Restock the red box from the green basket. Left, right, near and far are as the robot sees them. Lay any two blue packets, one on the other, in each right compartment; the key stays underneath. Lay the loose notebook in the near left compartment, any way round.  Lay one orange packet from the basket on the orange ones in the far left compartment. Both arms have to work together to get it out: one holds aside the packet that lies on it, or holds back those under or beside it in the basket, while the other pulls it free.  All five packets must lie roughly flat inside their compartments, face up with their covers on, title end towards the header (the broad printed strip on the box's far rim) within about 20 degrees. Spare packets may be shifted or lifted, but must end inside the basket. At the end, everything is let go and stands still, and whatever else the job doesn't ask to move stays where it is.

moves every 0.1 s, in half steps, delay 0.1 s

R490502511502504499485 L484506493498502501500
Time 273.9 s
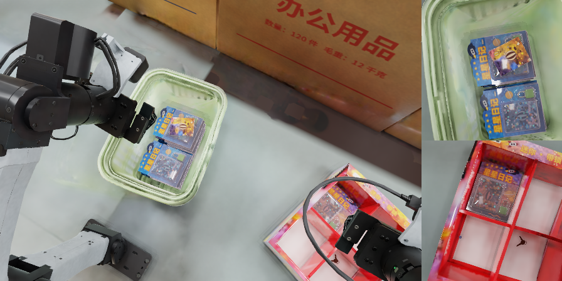C571 R576620246522589540588500453098 L468619304523588542587501450098

R480502521501508497485 L470512488497504502500
R457506537502508499491 L453518484495502503500
R441506546503506498500 L447514478497502502500
R455504534503508498500 L464504479
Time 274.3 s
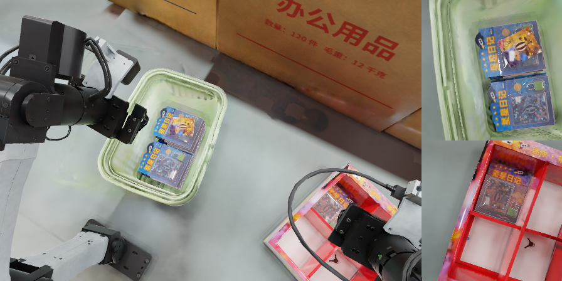C571 R569621252521589540589499455083 L461622304520589540588502452098

R456502531503508498500 L470502481499504498500
R453500535505508497500 L474504483499504498500
R443504541503504498500 L469508483497502499500
R436508545504502500500 L469508483497502499500
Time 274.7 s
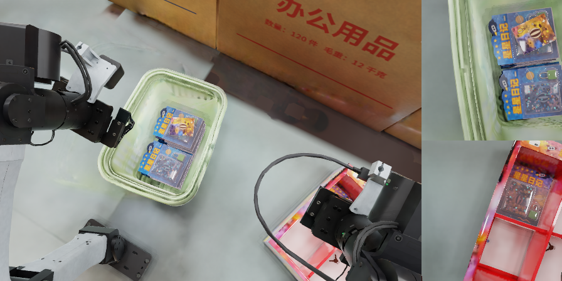C571 R559622258520589541590499457083 L454623302518590539589502454098

R440512547502502499500 L469506483499502498500
R441514549500502500500 L471506482499500498500
R439516550500502500500 L474506483
R439510550502502499500 L475504485500502500500
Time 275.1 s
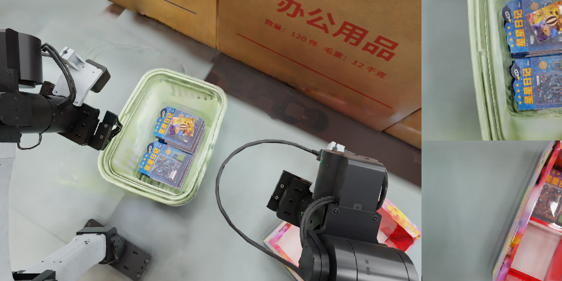C571 R547625266518590540592499461083 L448625301517591538590502456098

R439502550505502497500 L476504486500502500500
R438498553506500499500 L476504486499502498500
R439496554506500499500 L477504485499502498500
R441498553506500499500 L477504485499502498500
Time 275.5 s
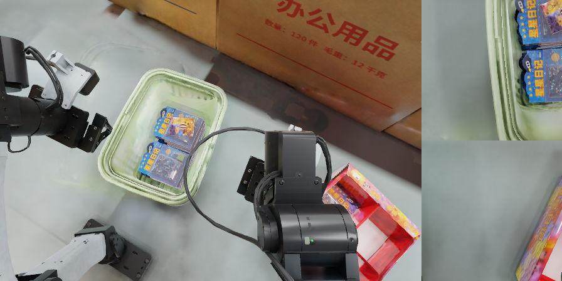C571 R535628273516590540594499466083 L442626300514592538591503458098

R437500554505500497500 L480506486499502498500
R435500552505500497500 L480506486499502498500
R437500551505500497500 L483506487499502498500
R437502551504500500500 L484504489499502498500
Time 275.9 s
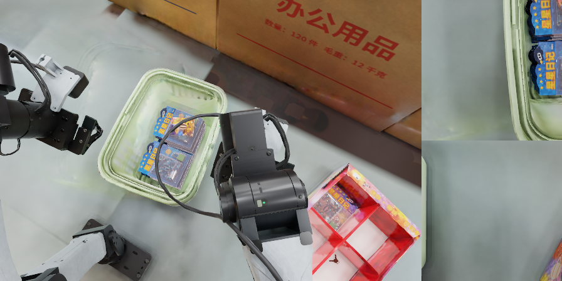C571 R525630280514590540595498469083 L438628299513592537591503460098

R437502551503498498500 L484504489499500498500
R441502549 L487504489
R438506548503498498500 L487506489
R437510547502498499500 L487506489498502497500
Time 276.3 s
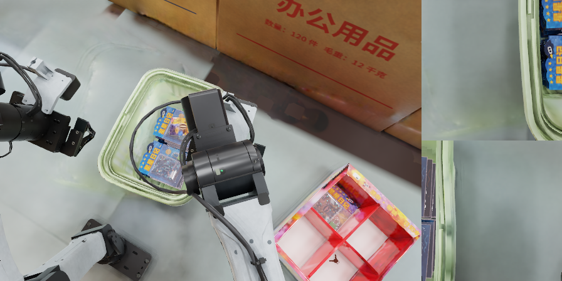C571 R514632289512590541596499473083 L434629298511592536592504461098

R448508538501498497500 L489506490
R446512539501498497500 L490506492498502497500
R444516540501496497500 L489508493497500495500
R456512531 L491508493
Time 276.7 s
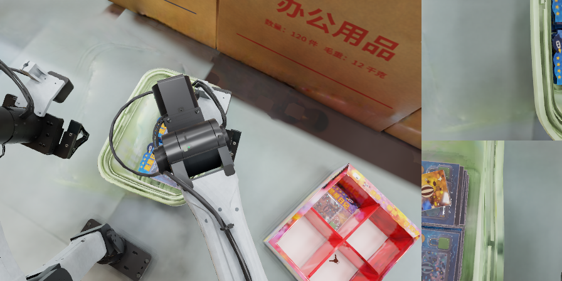C571 R502634297510590542597500477083 L430629297509593536593505463098

R454518532499498498500 L491508493497500495500
R451520536499498498500 L491508493497502495500
R447526543502496499500 L491508493497500495500
R446536541502496499500 L491508493497500495500
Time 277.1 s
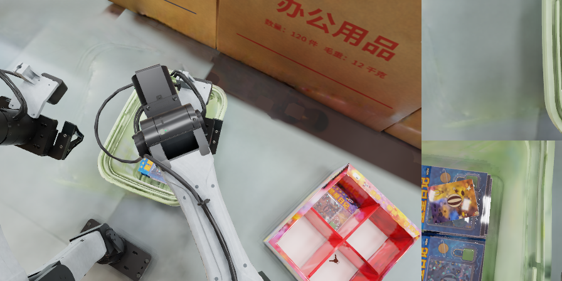C571 R493638304508590543598501480083 L427630297508593535593505465098

R455540534500496500500 L500508496499500494500
R462534534504498502500 L502506496499502494500
R474520527505498501500 L508504498499502494500
R477516523506498503500 L506500499500502493500
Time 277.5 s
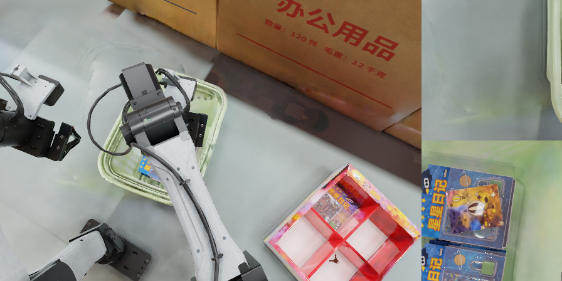C571 R488644308507590543598501483083 L426631296508593535594505465098

R476520519 L506500499500502493500
R479528515 L508500498499502494500
R481536511 L509500499
R483538507496498500500 L506500499
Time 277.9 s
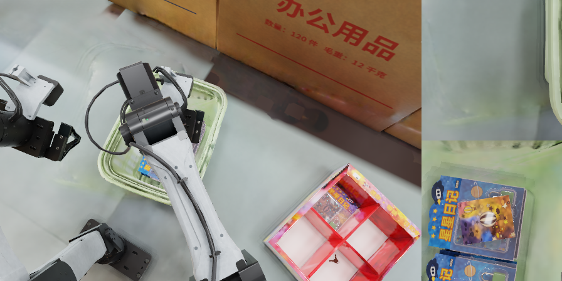C571 R486645310505589545599503483083 L426631296510593534594503465098

R485536509 L504498500
R485530506
R488532503
R490534499495498499500
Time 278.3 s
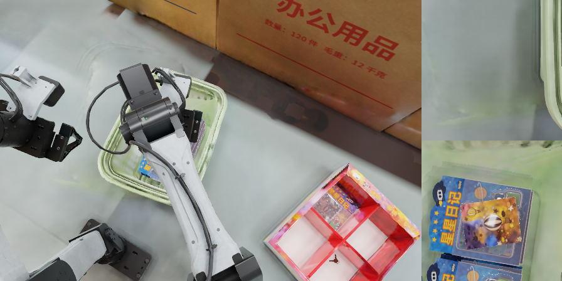C571 R485648312505589545599503484083 L427631296511593534593501464098

R491530496495498499500
R492520498
R490516499
R492514498
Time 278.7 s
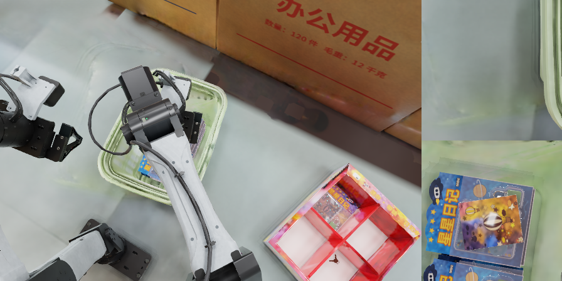C571 R485650311505590544599502484083 L427631296511593534593501464098

R492514498
R492514498
R494514497
R495512499
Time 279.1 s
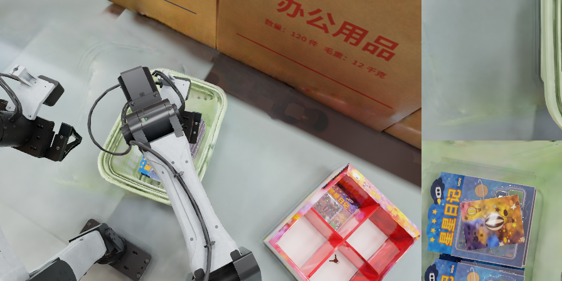C571 R485650311505590544599502484083 L427631296511593534593502464098

R497510499
R500504500
hold
R502496499
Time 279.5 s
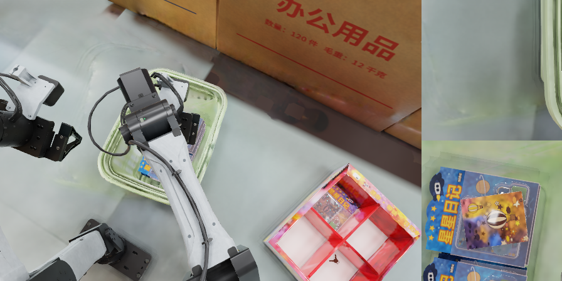C571 R484652311505590543599502485083 L427631296511593534593502464098

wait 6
R500496500
R500496500
R503512510
R507528519497502499500
R510542524
R507552528495504499500
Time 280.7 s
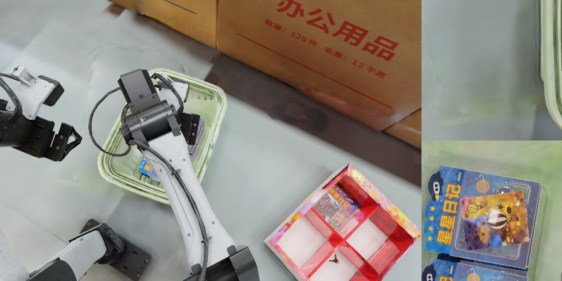C571 R484654311505590542599502485083 L427631296511593534593502464098

R508554530
R509554532
R508546530
R508544525
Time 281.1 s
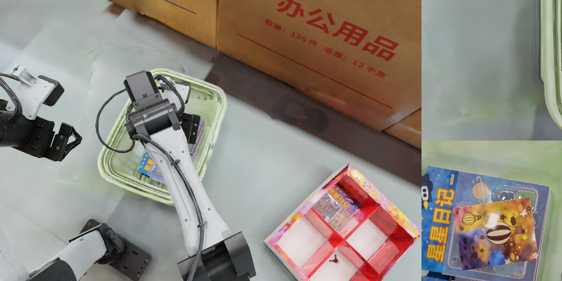C571 R484662315506591540599501483083 L427631296511593534593502464098

R508546518
R509546515
R508536514
R508530514
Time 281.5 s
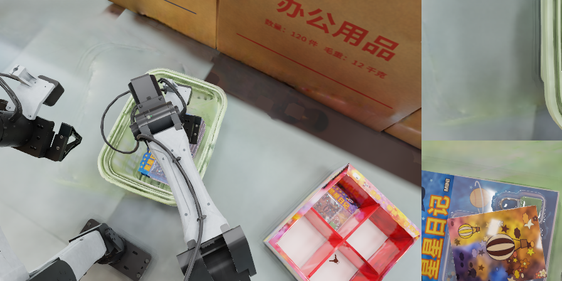C571 R485667316506591540599501483083 L427631296511593534593502464098

R508528514
R509530511
R511532507495500496500
R511534503494500497500
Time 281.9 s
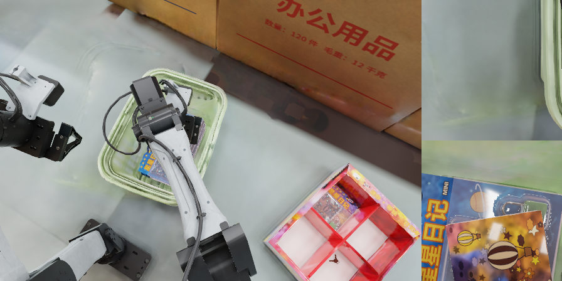C571 R484668317506591541599501483083 L427631296511593534593502464098

R513532502494500497500
R513526502495500496500
R512520505
R512516505
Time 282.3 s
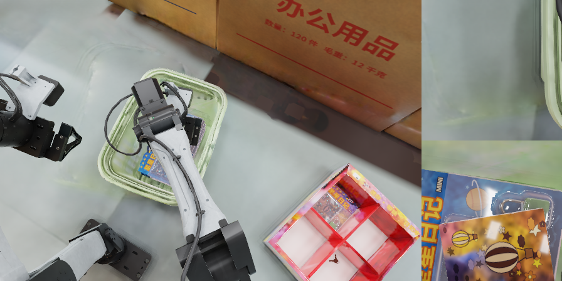C571 R485670316506592540599501483083 L427631296511593534593502465098

R510516506
R510516506
R510514506
R508508505
R504500502
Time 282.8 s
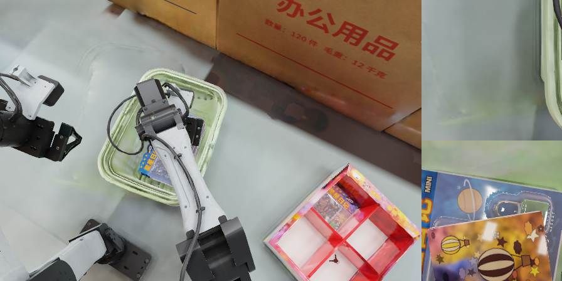C571 R486673317508592538599499483083 L427631296511593534593502465098

R499494503
R498494501
R498494501
R498494501
R498494501
R498494501
R498494501
R499494503
R501494502
R501496502501500502473
R500496500500500500473
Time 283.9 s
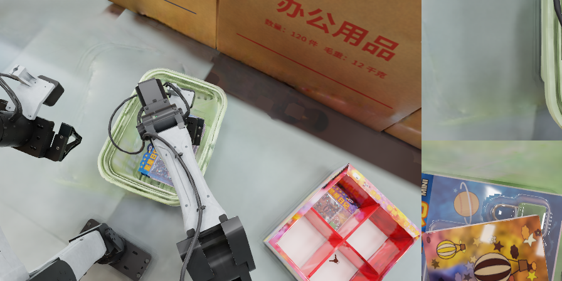C571 R486673317508592538599499483077 L427631296511593534593502465098

R500496500500500500486
R499498498500500500490
R501500497500500500490
R501500497500500500490
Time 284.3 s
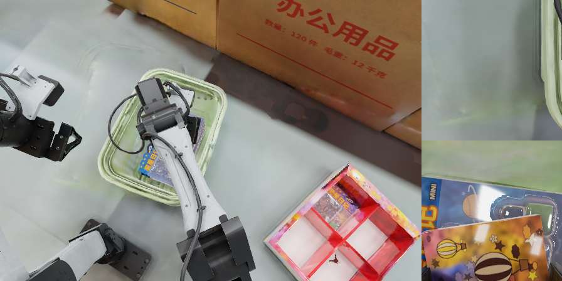C571 R486673317507592539599499483067 L427631296511593534593502465098

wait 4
R506484487495502499490
R510468478491504496490
R510436473494508497490
R506414475498514501490
R507436480498512501490
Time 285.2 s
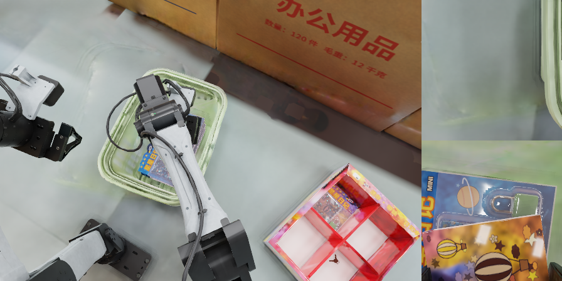C571 R487666315509592537598498481066 L427631296511593534593502465098

R510436471498516501490
R514430464501520502490
R510438471502516503490
R511422468506520506490
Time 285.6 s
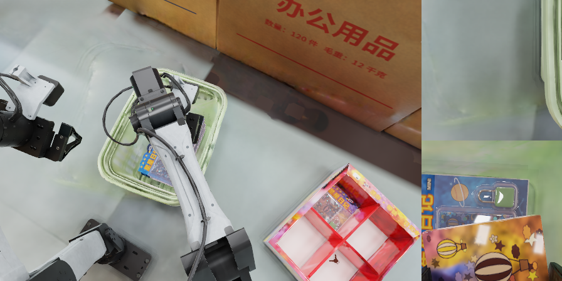C571 R489660313511593535597498475066 L427631296511593534593502465098

R514406464509524507490
R510418471509520507490
R518412464510524508490 L510502508501494502485
R525412455510528508490 L522504517501488502485
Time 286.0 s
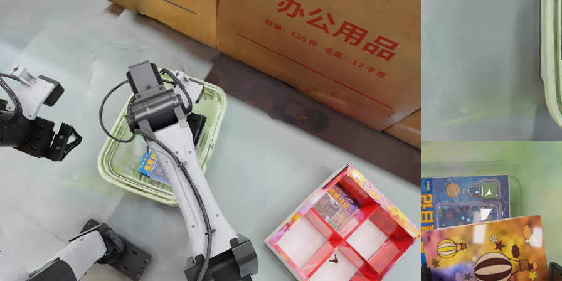C571 R491650309512592537594501465066 L427631296511593534594502465092

R525420460507528508490 L524504516501486502491
R531420458509532511490 L541508518500486500500
R536424455510538513490 L558514519499486498500
R535442456506534510490 L554514517499490498500
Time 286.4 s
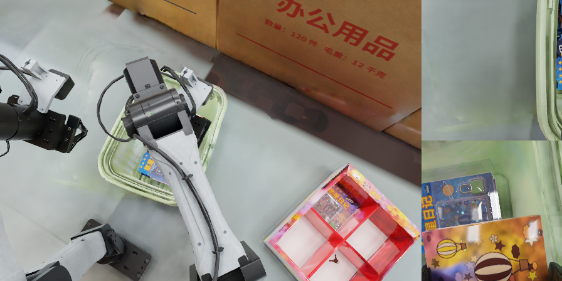C571 R494640304513591538588507454066 L434631300509593535594503466083

R536458458503534510490 L554514517499488498500
R540476462501534509490 L555516519500486500500
R541488464499536510490 L566518521500490500500
R546492464497538511490 L572522523499492498500
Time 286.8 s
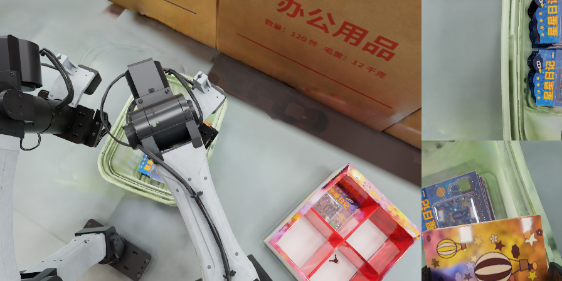C571 R497636300514591538581511443066 L444632303510593535594503465083

R545490462500540512490 L567522528497490499500
R540490465500536512490 L557526526497488499500
R542496461499538514490 L560530527496490500500
R544498460499542514490 L563528528497490499500
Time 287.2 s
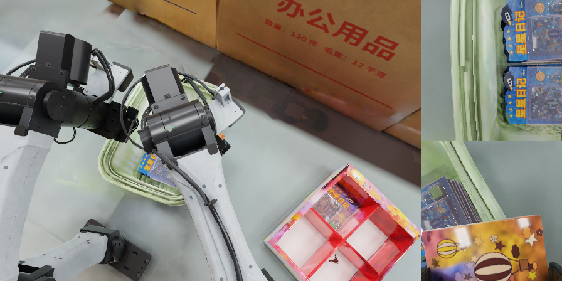C571 R504636294517593534570513430066 L457634306511593534593502463083

R534500466499536514490 L548524523497490499500
R535502465500538516490 L550528526499490498500
R537508460499542517490 L553528527500492500500
R548514451497548518490 L558536528500494500500
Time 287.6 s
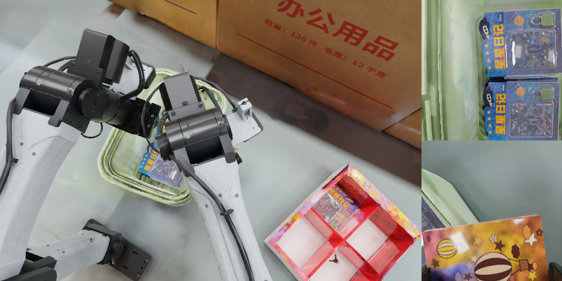C571 R511638289519594529556514418066 L467638309512594532593501463083

R552514451499550517490 L562542526
R552516451500552519490 L549544524500494500500
R549516450500552519490 L541548522500494500500
R550518452500552519490 L532550518498494501500
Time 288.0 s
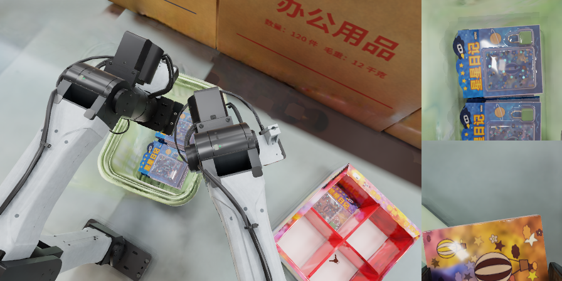C571 R521642280520596521530514406066 L478643312513594532592500462083

R549520450499550517490 L528548516499494503500
R551522449499550517490 L522544513
R550524447499550517490 L517542509499496503500
R551524449499552517490 L508538505498496504500
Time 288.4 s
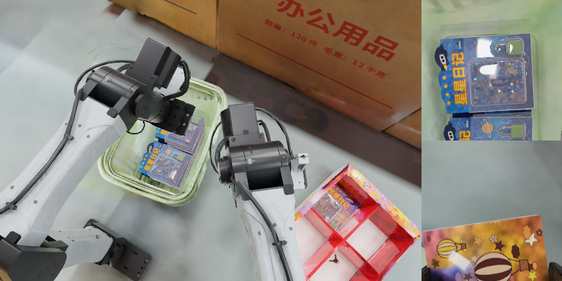C571 R530645273519597515508514401066 L482648313513594531593499462083

R549524450499552517490 L505536501496498505500
R550524447499550517490 L500530500496498505500
R549526445499548517490 L499524498496498505500
R547524446497546515490 L496520498498496504500
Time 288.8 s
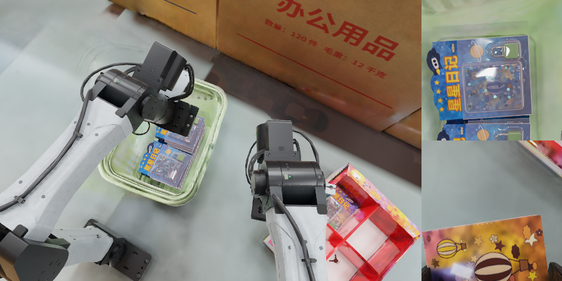C571 R541651264516598509478512403066 L484651314513594531592499462083

R545522450497544515490 L496520498498496504500
R541522452497542515490 L496520498498496504500
R540524453496540514490 L494518497496498505500
R536520455496538514490 L495514499
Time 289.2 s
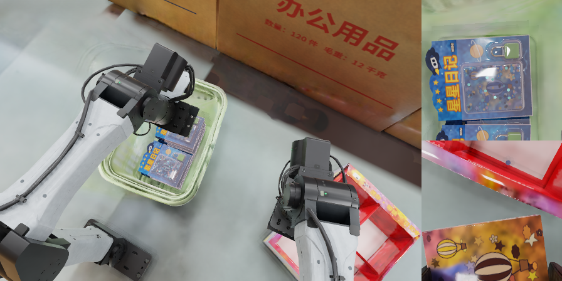C571 R549654257512599505459509409066 L483652314513594530593499463083

R531518458498534513490 L497510499
R528516460497532511490 L497506499
R524516462497530511490
R522514466497528511490
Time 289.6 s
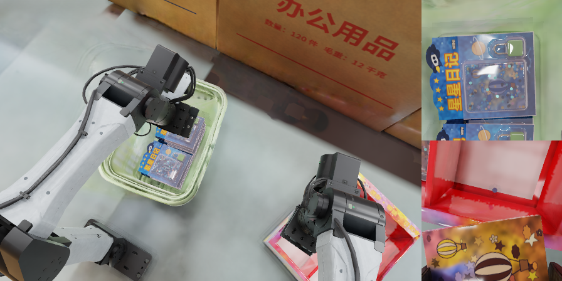C571 R557658250509600501442506419066 L483653314511595530593500463083

R518514468499524510490
R506508475498518508490
R503506477498514508490
R500504481498514508490
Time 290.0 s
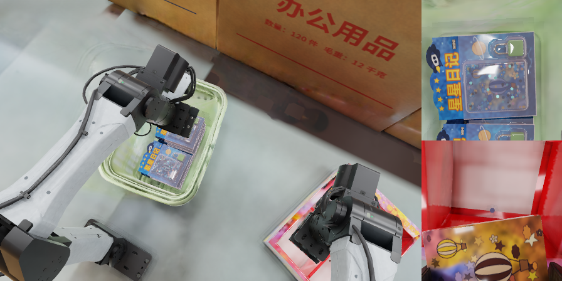C571 R560660247507600500435505424066 L483653314511595529593500463083

R504506479498514508490
R501506478498514508490
R499506479498512508490
R499504482498510508490
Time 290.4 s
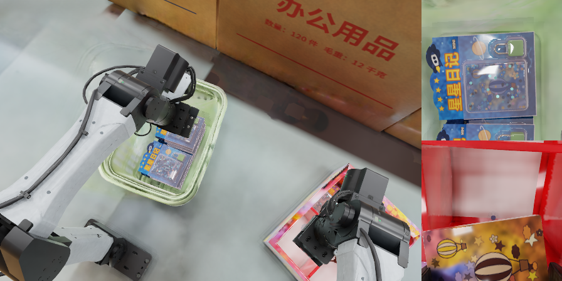C571 R562661245506600499431504428066 L483653314511595529593500463083

R497502483497510506490
R497502483497510506490
R495502484497508506490
R494502485497506506490
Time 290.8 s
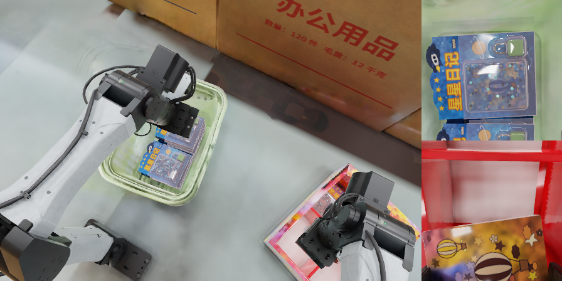C571 R564661244506600499428503431066 L483653314511595529593501463083

R490502487497504506490
R488502488497504506490
R488502488497504506490
R488500488497504506490
R489500490499504505490
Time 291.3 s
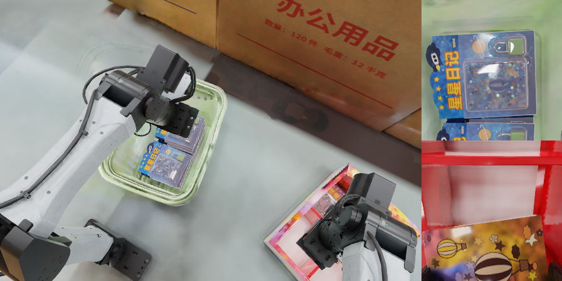C571 R564662244505600498427502431066 L483653313511595529593501463083

R492498491
R493498492
R496498493
R498500497
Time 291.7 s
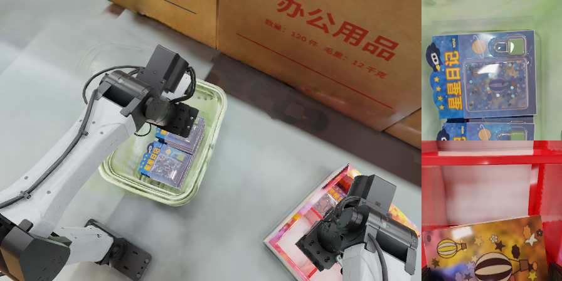C571 R563661243503600498426501432066 L483653313511595529593501463083

hold
hold
hold
R507518508503500498490 L506512510505496497500
R513534518508500498490 L511528519509494495500
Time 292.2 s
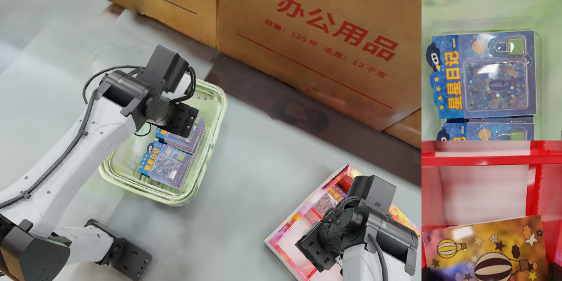C571 R563662243503600498426500432066 L483653314511595529593501463083

R513550518508500498490 L514546520509490495500
R515554521509500495490 L514556515505490497500
R512558521507498496490 L514554512505492497500
R511560519507498496490 L514552512504492500500
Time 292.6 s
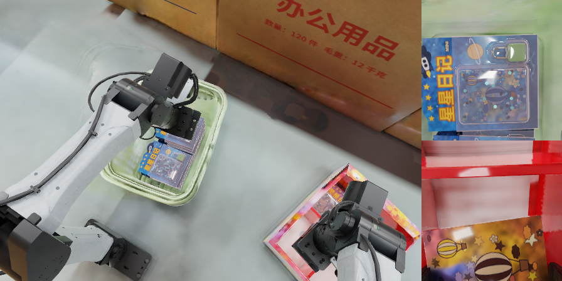C571 R563670242502600498426500433066 L485661315511595530594500466083

R511562519505498497490 L509550511504494500500
R511564519 L507548512
R511560519 L502544511
R510554517 L502540511
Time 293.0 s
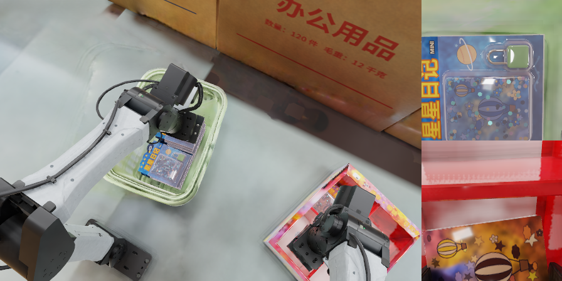C571 R562679241502600498426500433066 L485669315510595530594500467083

R510538517 L502528511
R510534517 L501526509
R509530515502498499490 L500524507
R507530512 L497524506
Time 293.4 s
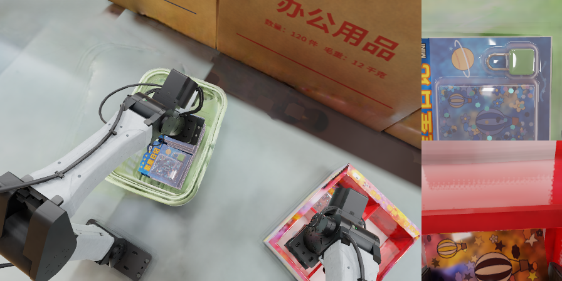C571 R563683242503600499426502433066 L486672315511594531594500467083

R504528507 L496524505
R502526503498498501490 L497524506
R501522502 L498522504
R503516505 L496522500499498503500
